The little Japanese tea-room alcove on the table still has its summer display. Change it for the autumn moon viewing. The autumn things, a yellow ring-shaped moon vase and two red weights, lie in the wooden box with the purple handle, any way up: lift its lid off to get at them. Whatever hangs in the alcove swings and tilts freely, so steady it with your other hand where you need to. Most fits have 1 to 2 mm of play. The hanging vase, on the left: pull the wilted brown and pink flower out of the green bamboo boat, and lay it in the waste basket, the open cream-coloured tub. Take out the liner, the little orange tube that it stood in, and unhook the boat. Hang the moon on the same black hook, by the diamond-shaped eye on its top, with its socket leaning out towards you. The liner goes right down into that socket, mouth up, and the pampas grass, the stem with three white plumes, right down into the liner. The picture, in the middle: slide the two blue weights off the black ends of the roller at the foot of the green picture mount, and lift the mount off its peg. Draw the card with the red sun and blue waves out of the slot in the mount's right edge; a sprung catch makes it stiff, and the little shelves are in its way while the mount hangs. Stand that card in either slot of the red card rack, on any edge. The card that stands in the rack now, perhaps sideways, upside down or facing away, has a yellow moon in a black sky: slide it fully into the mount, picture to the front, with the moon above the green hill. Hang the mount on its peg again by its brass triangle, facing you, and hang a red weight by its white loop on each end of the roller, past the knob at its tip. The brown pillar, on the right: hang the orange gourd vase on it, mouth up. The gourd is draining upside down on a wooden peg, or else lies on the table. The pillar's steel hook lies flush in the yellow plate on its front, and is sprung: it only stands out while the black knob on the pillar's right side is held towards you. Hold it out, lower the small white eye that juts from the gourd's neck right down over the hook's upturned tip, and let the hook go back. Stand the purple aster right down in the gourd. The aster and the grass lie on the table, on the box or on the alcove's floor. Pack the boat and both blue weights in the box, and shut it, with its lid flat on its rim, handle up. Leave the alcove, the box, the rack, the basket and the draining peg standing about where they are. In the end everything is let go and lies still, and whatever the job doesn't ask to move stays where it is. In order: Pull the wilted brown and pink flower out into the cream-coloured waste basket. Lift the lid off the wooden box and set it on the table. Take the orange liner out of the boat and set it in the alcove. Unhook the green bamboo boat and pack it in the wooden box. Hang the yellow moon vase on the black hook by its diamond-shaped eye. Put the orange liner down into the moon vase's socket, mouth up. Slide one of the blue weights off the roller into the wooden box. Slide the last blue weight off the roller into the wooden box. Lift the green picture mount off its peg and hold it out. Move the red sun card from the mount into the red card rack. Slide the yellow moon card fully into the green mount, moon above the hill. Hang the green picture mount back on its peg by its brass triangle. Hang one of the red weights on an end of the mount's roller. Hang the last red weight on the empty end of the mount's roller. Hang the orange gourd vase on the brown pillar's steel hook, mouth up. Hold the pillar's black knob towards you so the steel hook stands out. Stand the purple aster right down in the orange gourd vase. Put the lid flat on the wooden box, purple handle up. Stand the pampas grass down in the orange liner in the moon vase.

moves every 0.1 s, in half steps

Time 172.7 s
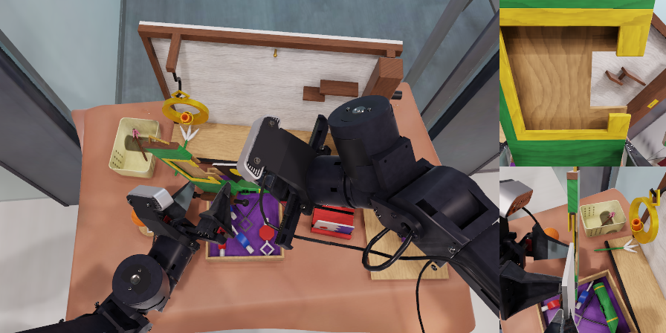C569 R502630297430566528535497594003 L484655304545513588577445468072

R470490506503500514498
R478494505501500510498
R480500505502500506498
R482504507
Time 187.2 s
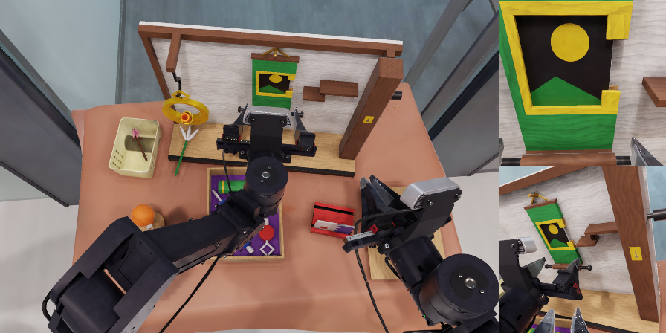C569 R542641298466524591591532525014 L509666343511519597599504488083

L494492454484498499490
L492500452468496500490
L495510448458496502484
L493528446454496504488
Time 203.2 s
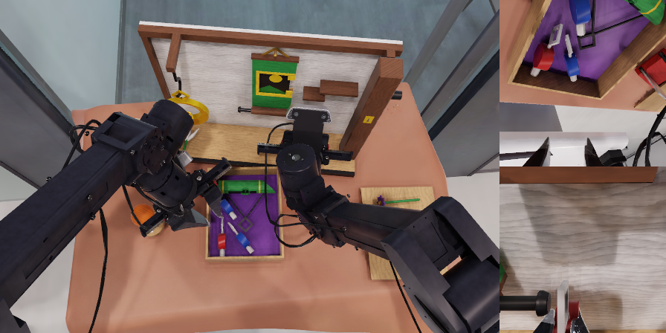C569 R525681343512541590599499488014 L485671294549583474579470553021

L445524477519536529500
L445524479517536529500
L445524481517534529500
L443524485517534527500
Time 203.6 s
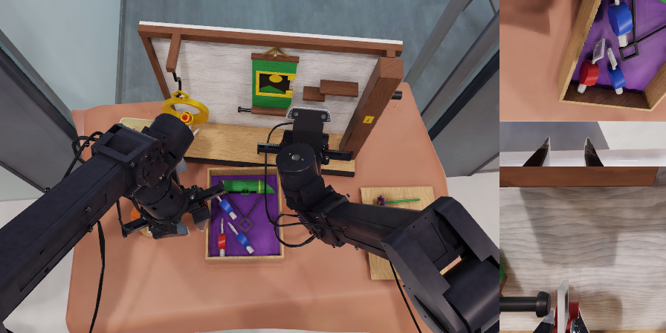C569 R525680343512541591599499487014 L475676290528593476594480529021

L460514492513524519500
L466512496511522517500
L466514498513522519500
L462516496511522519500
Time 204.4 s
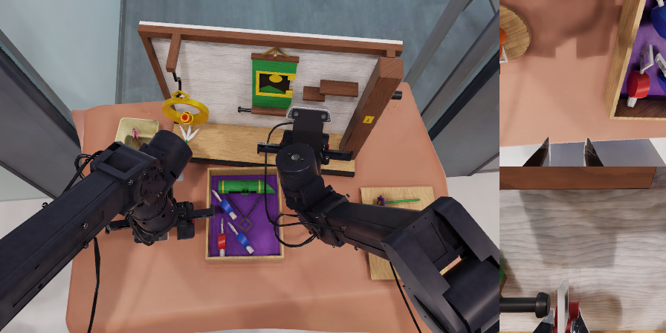C569 R525680343512541591599499487014 L467681288510598482599491508021

L478506499507512512500
L478506499507512512500
L478506499505512512500
L480504501503510510500
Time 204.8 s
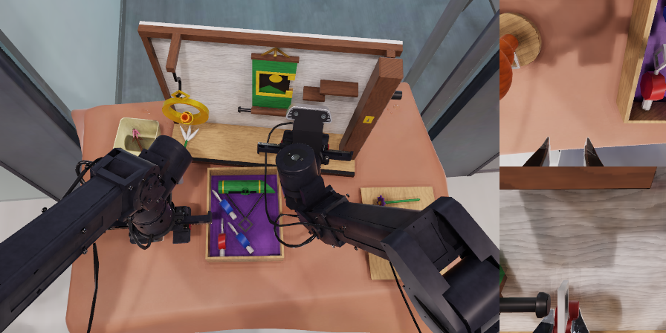C569 R525680343512541591599499487014 L465682288505599484600495502021

L486500501504506506500
L490498499502504504500
L490498499
L490498499
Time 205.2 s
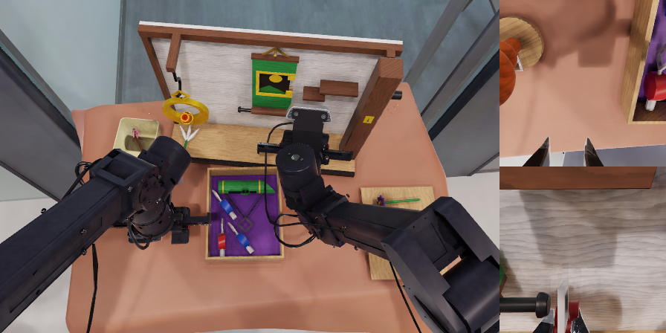C569 R525680343512541591599499487014 L464682288503599485600496499021

L490498499
L492498498
L494500498
hold
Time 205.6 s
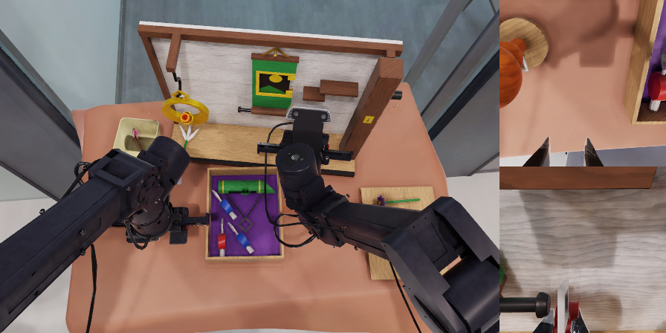C569 R525680343512541591599499487014 L463682288502599486600498498021

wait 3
R496498500502498500490
R492498502504496498490
R490498501
R490502499
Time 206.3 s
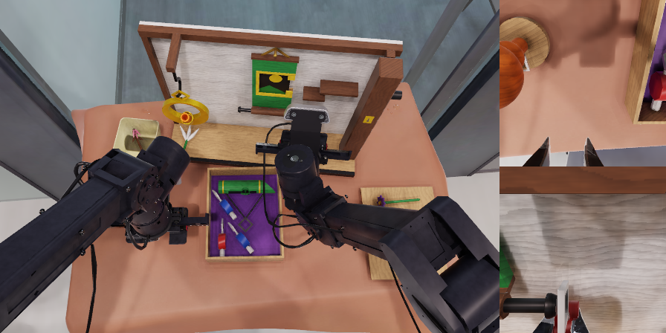C569 R524680343511539591599498488014 L463682288502599486600498498021

R490502499
R490500501
R492500502
R494502502
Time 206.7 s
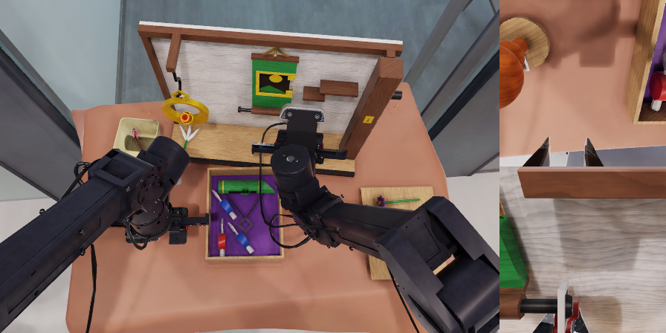C569 R522680343511539592599499489014 L463682288502599486600498498021

R490504501
R486506501
R486506499
R494506498
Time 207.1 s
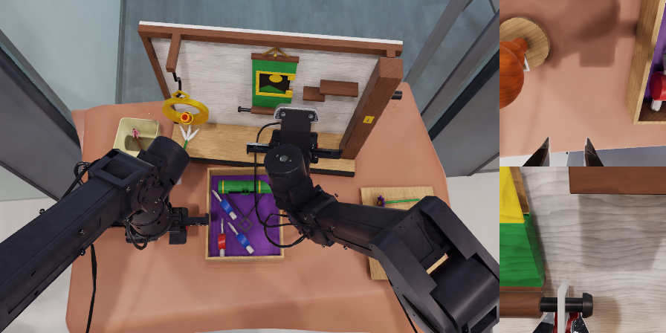C569 R520680343511538592599498489014 L463682288502599486600498498021

R500504500
R502504500
R502504500
R502504500
R502504500
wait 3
R500502500500502502490
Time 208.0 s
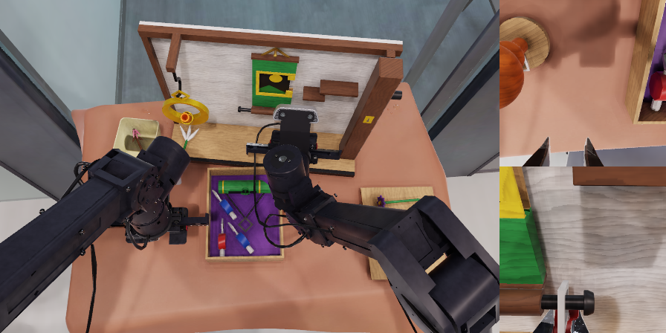C569 R520680343511539592599498489014 L463682288502599486600498498021

R502504502
R502504502500502502514
R500502500500500500513
R500498500500500500510
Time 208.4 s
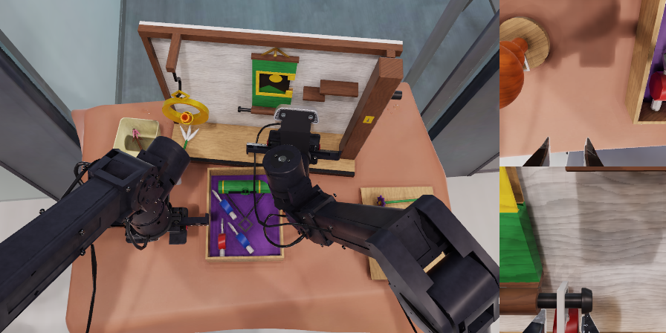C569 R520681343511539591599499488025 L463682288502599486600498498021

hold
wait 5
R497490472
R495480444
R494474430498492500500
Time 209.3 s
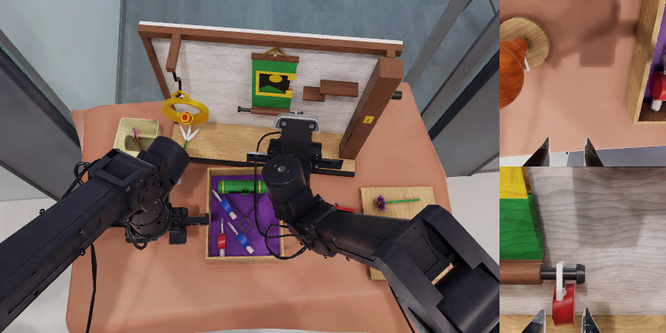C569 R520679336511540591599498489025 L463682288502599486600498498021

R500474430498484500500
R509478432496478500500
R511478432496474500500
R505478444498478500500
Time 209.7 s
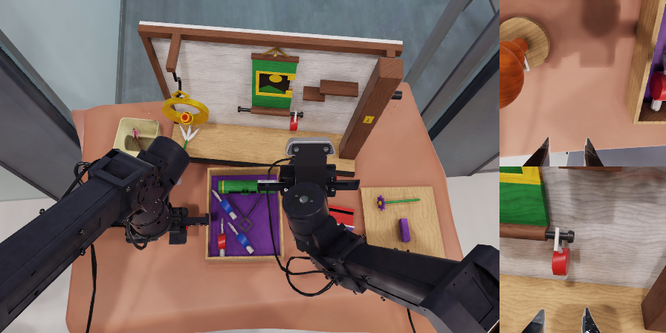C569 R523675325502542591600497499025 L463682288502599486600498498021

R507480444498478500500
R511482436498474500500
R511482444498476500500
R511482444498476498500 L528504501
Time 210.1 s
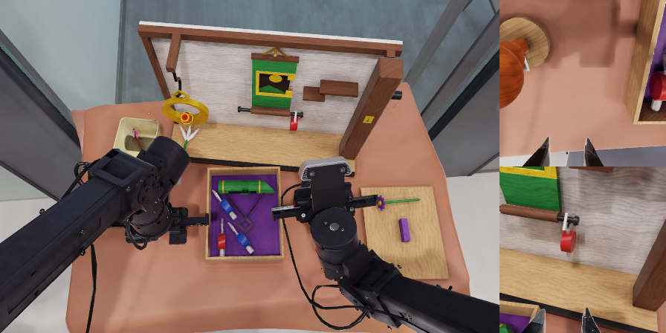C569 R526671313490543590599497512025 L463682288502599486600498498021

R515484437496476498500 L554508505
R515490445494478498500 L558508505
R510494454494482498500 L560512507502496498500
R508498458494484496500 L562516509502496496500
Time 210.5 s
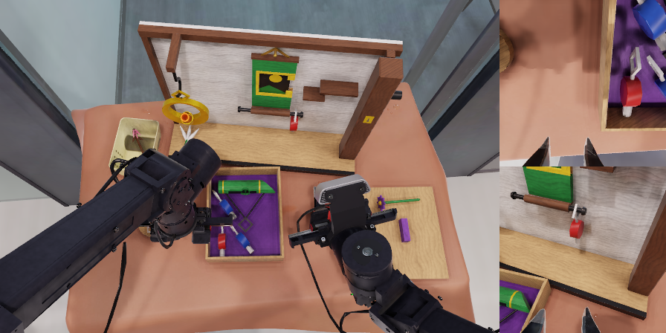C569 R531666302480545587597497524025 L473684289500599486600499497021

R508500464496484496500 L562516507
R506502470496486498500 L550512509
R501504482496492498500 L538516506
R496504492 L530518504502498496500
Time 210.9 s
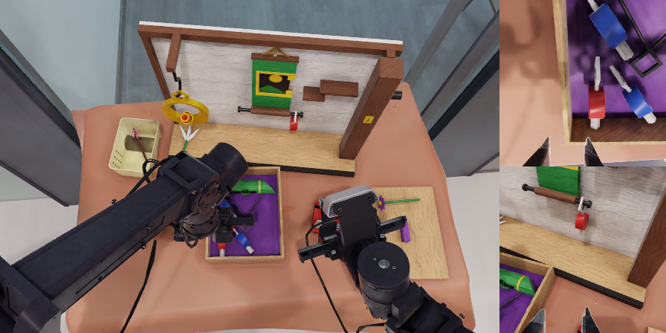C569 R532665298475546585596497529025 L481687290501599487600499497021

R496506496 L524518503
R496502498 L520514503
R496502498 L518514501
R496502498 L518512501
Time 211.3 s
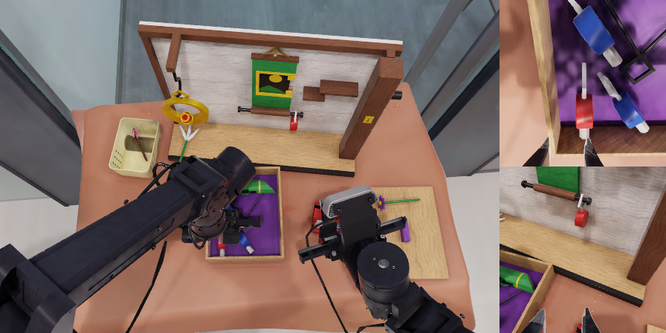C569 R533666298476547585596496529025 L483690290501599487600498497021

R496502498 L518512501
L518510503
L514508503
L510504503
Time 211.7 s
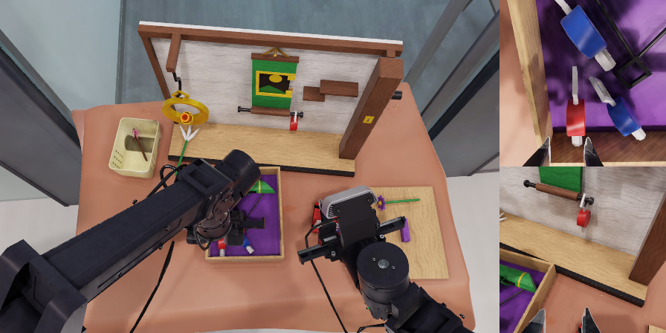C569 R532666298475547585595496530025 L485692290501599487600499497021

L508500502
L508500502
L508500500
L506500500
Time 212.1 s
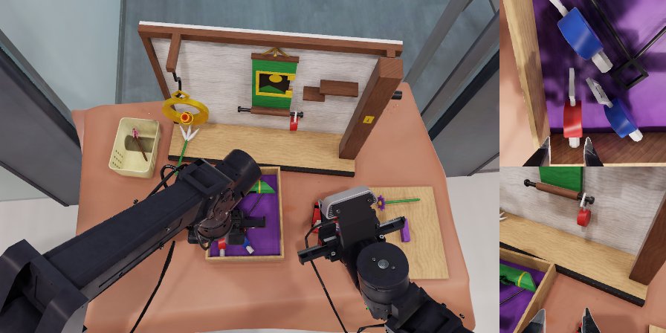C569 R532666298475547585595496530025 L486692290502599487600498497021

L504500500
hold
hold
L502516500
L502532498502500502500
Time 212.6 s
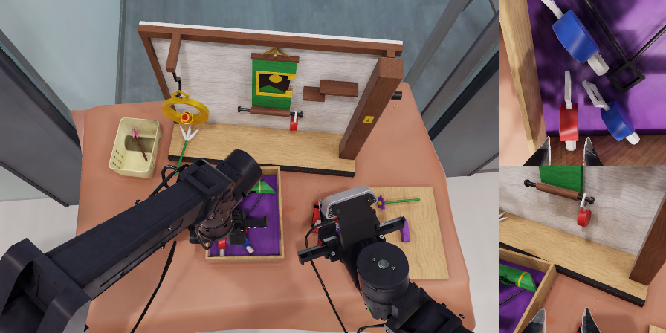C569 R532666298475547585595496530025 L486694291502599488600497498021

L500538496
L498534498
L498524500
L498520500
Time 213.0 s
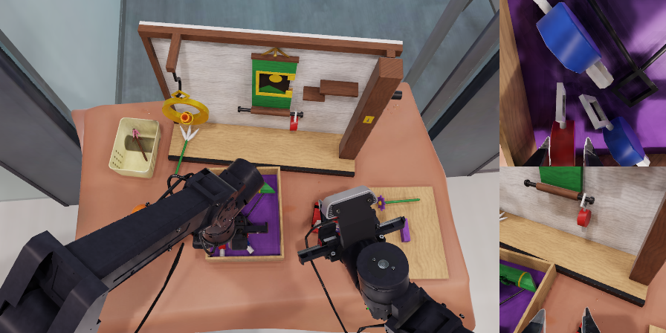C569 R532666298475547585595496530025 L487700290502599488600497497021

L498512502
L496508500
L496504500502500502478
L496502500502500502478
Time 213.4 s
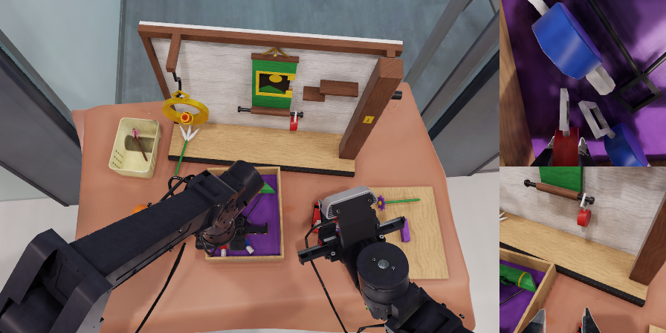C569 R532666298475547585595496530025 L487701290502599488600497498014

L496502500502500502487
L496502500502500502487
L496502500502500502487
L496494500
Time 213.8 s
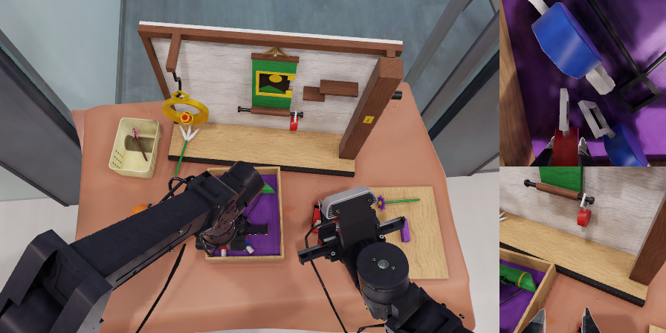C569 R532666298475547585595496530025 L487701290502599488600497498014

L496486500
L496472500
L498460500
L500454500
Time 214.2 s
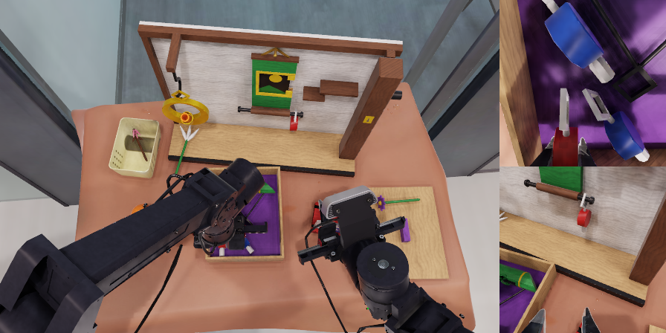C569 R532666298475547585595496530025 L486697290501599489600498498014

L500456498
L500472498
L500486500
L500492500
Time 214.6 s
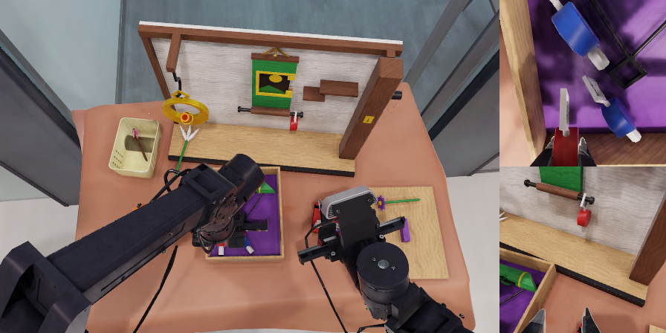C569 R532666298475547585595496530025 L486693290501599489600499497014

L500492500
L500494500
L500494500
L500494502
L500494502
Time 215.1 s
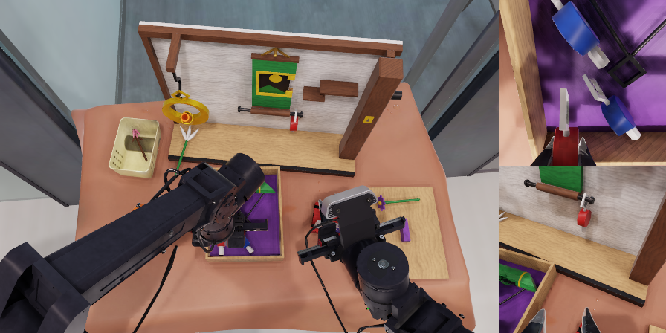C569 R532666298475547585595496530025 L486693290501599489600499497014

hold
hold
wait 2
L501488518516500499490
L500478538532502498490
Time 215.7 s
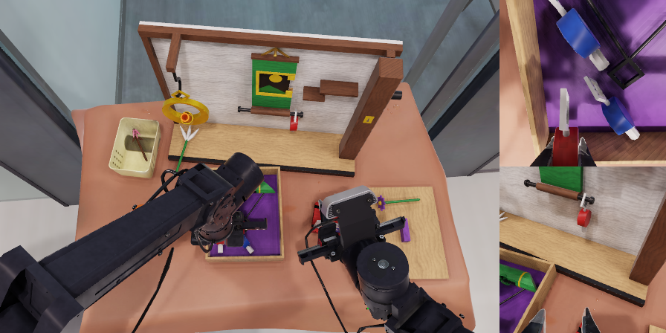C569 R532666298475547585595496530025 L486692290501600491600498498014

L499478556542502498490
L501486564544504498490
L501492566546504498490
L501490568546504498490
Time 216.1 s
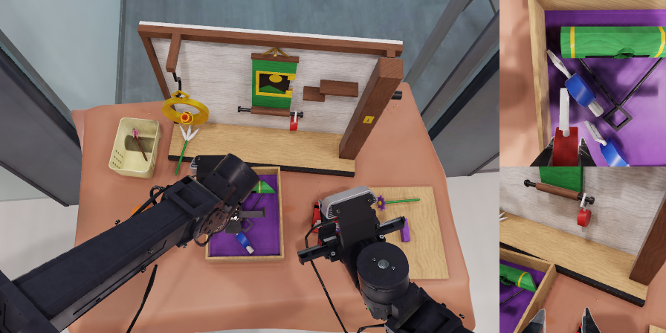C569 R532666298475547585595496530025 L485688302503598521600498496014

L502490570546504498490
L500490570546504496490
L500488572548504496490
L500486574548502496490
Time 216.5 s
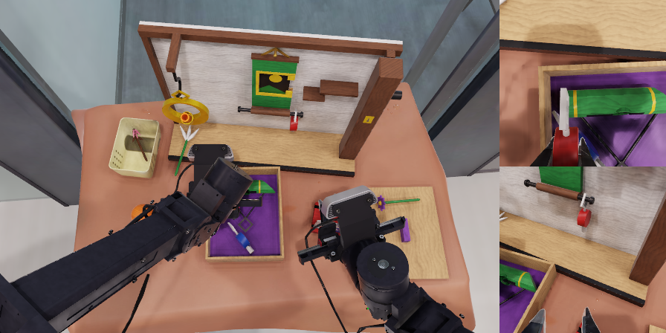C569 R532666298475547585595496530025 L485687313505588546600498493014

L502484574548502496490
L502486572548502498490
L502490570548504498490
L503488568548504498490
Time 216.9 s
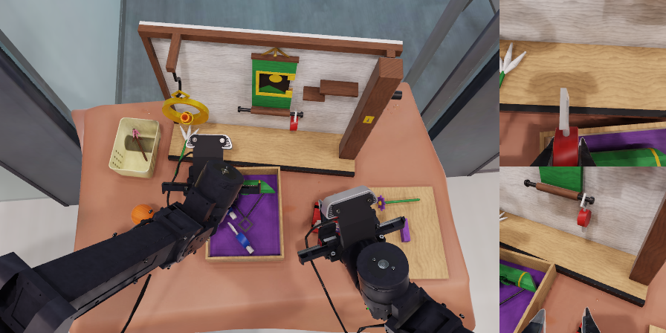C569 R532666298475547585595496530025 L485686324508572569599499490014

L503484568550502499490
L505482568550502499490
L507482566548502496490
L507478564548502496490
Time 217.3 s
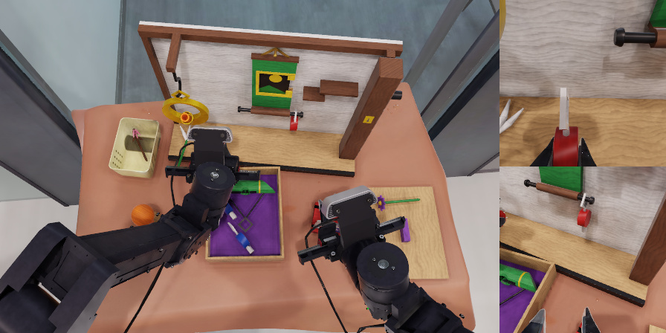C569 R532666298475547585595496530025 L485685336510550586599501488014

L511478561548502496490
L513476555544502496490
L510478541534502496490
L513480529530502498490
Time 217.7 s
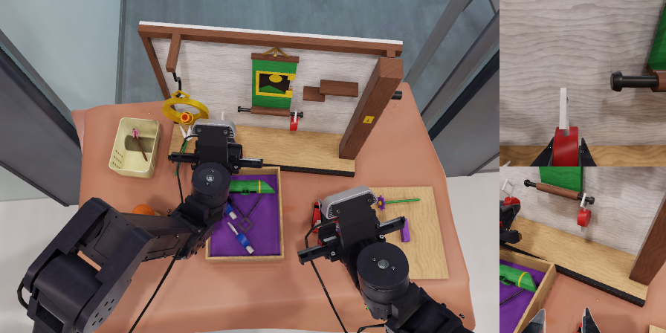C569 R532666298475547585595496530025 L487683345511530595599503488014

L517484523526502497490
L517488517522502497490
L515486515520502497490
L513488513518502499490
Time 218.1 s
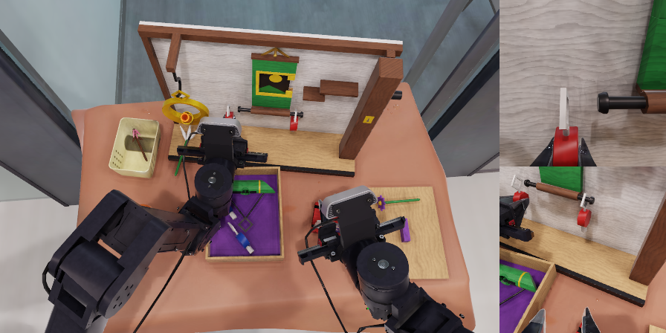C569 R532666298475547585595496530025 L490682348512518598599503487014

L510490508514502499490
L512492501510500499490
L516494499506500498490
L514496497
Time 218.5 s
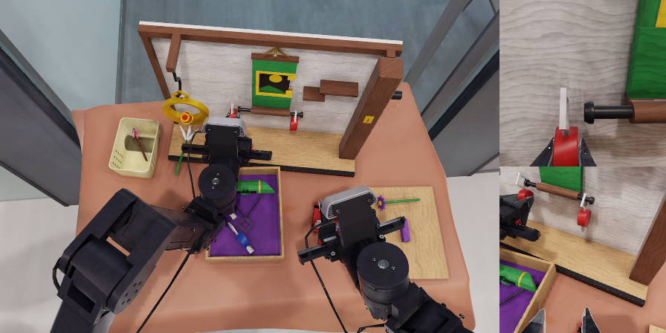C569 R532666298475547585595496530025 L492681349513514598599504487014

L508498496
hold
hold
hold
L504502498504500502490
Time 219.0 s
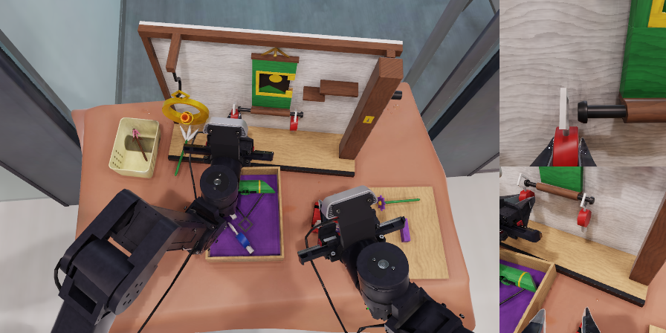C569 R532666298475547585595496530025 L492682349513514598599504487014

L508500496506498502490
L508498496
L508498498
L506498500
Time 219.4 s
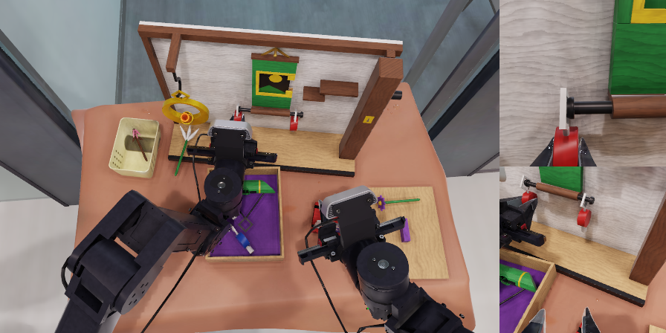C569 R532666298475547585595496530025 L494682349512512599599505488014

L508498500
L508500498
L508500498
L510504499
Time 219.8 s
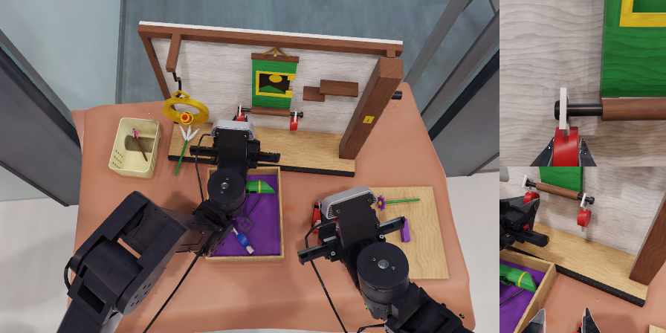C569 R532666298475547585595496530025 L495681349512511599599505488014

L514504499
L514506499
L508506498
L502504500
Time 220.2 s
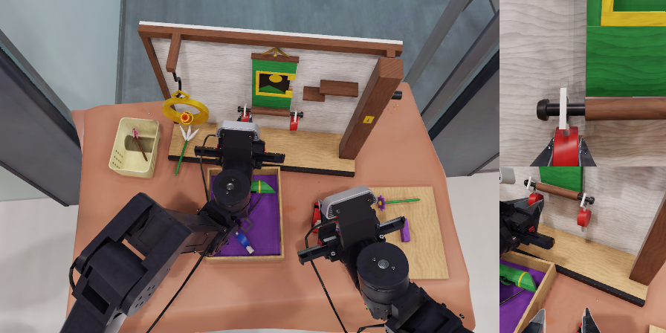C569 R532666298475547585595496530025 L497682348512511599599505488014

hold
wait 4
L500504500
L500506500498500500490
L500504498498500500514
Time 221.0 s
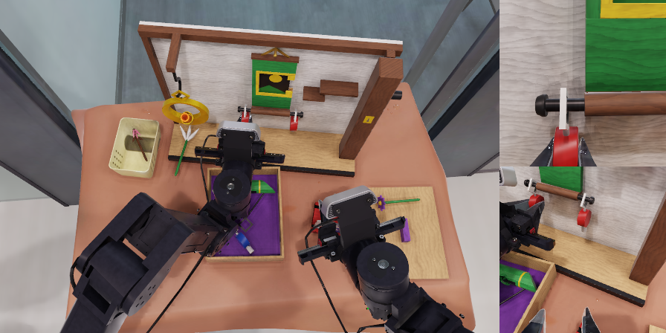C569 R532666298475547585595496530025 L498682348512512599599505488014

L500502500498500500513
L500500500500500500510
hold
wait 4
L498498470
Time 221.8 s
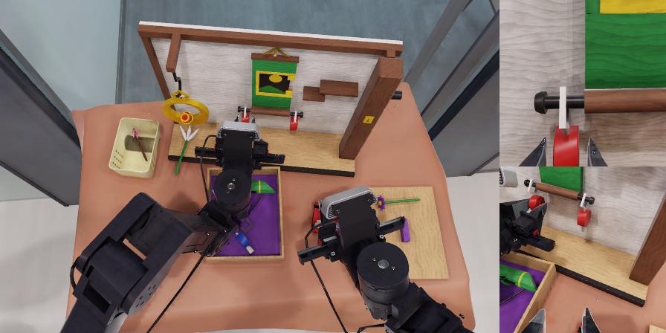C569 R532666298475547585595496530025 L497683347511513598599506488025

L495496440
L487478433489506489500
L481458445479510479500
R470504496500494500507 L470450464475512475500
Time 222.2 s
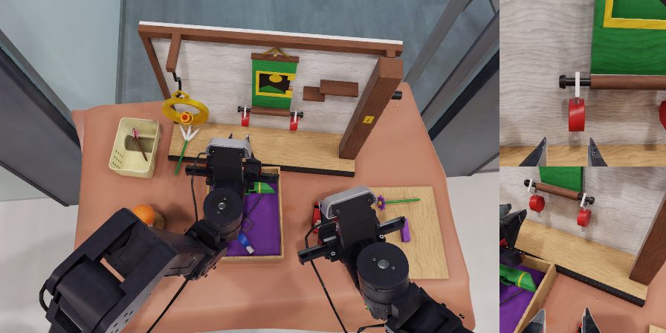C569 R531667298474547584595496531027 L494678336516520597599498484025

R440508491498490500507 L467462472471514477500
R450500495500494500500 L479482481477512485500
R452498498502496502507 L481484485479510487500
R440502497500494502507 L479482483477510487500
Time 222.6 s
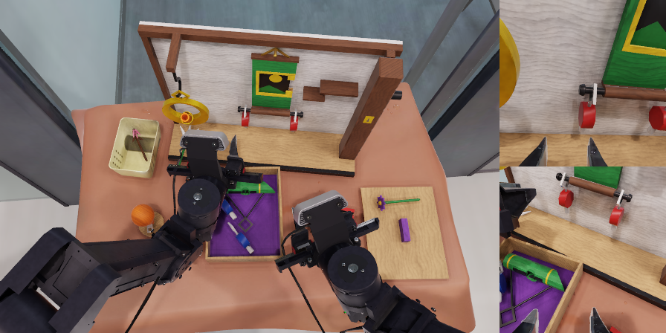C569 R520669296469549581592496538036 L489672333524531592597485480025

R430502494500492502500 L475470487479510483500
R432500495500492502507 L473472489477510483500
R432504493500492500507 L475476487475512485500
R432504493500492500500 L477476487475512487500
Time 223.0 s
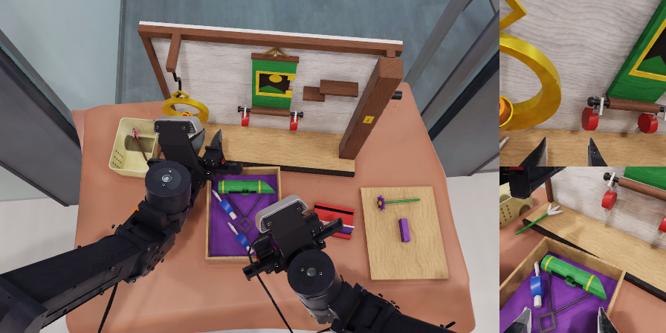C569 R506670294463550578589496545044 L482664332532539586593472478025

R432504495498492502508 L475476487475512485500
R430502494498494502507 L473474487475512485500
R432506493498492500500 L477472487477510485500
R432508491498492498506 L477470489477510485500
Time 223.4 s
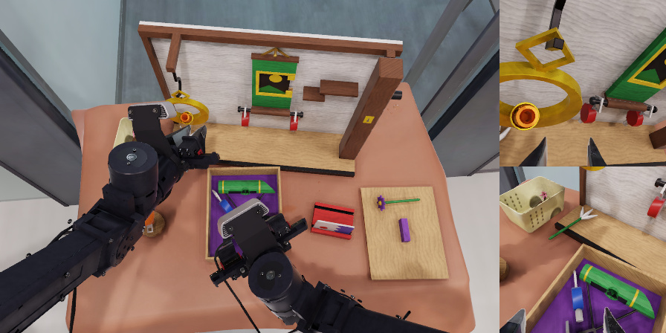C569 R494671292457551575586497551051 L477658330540546579589461477025

R432510493498492498506 L477470487475512485500
R434508491498492500500 L477470487477512485500
R434510493498492498500 L475470485477510485500
R430510492498490498500 L477468485475512483500
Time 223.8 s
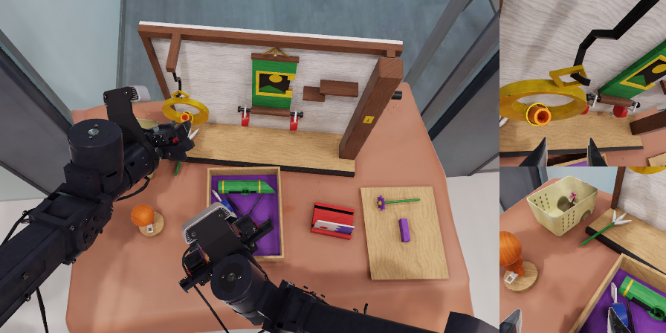C569 R479673290452552571582497557056 L471651329550553569583448479025

R432510493498490498500 L477468485475512483500
R432512495496490498500 L477468485477512485500
R436512499496490500500 L479472483477510485500
R446512499498490500500 L485474483481510487500
